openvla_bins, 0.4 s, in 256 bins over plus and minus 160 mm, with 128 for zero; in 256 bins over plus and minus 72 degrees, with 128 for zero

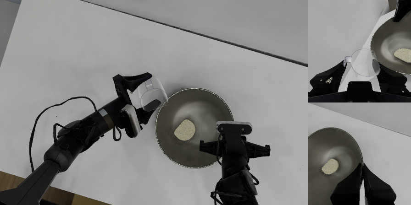R 205 77 823, 17 -46 87, 98 7 -16, 3. L -7 -30 801, 80 -50 34, 27 79 55, 78. Camera 953, 0 -4 -100

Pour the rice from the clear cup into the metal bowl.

143 131 148 129 109 129 0 110 120 158 89 151 89 128
